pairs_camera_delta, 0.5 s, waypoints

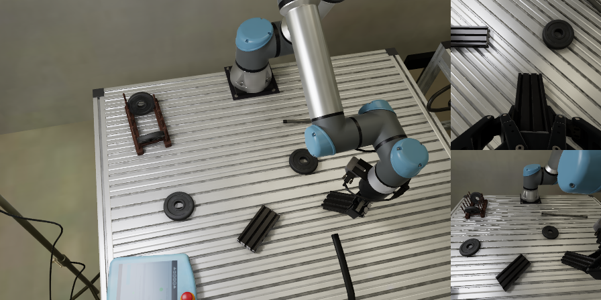R 364 154 1148, -12 47 88, 60 -67 44, 61. Camera 1126, 0 -55 -84

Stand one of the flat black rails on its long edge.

position x=-1 y=-14 z=-19 rotation rx=-17.9 ry=+21.9 rz=-3.5 grip=-11
